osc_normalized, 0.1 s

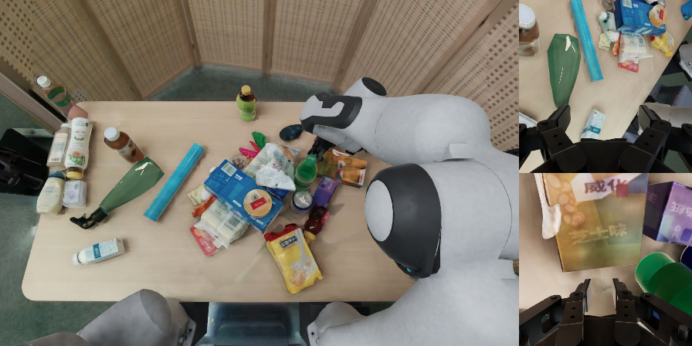R 519 -184 47, -13 29 -95, -94 26 21, 26. L 334 490 311, -10 -57 -81, -62 -60 50, 79. Camera 125 -17 907, 36 1 -93, 2 -100 0

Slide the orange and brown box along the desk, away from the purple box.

[-0.002, 0.002, -0.016, 0.000, 0.000, 0.000, 0.38, 0.000, 0.000, 0.000, 0.000, 0.000, 0.000, -0.87]
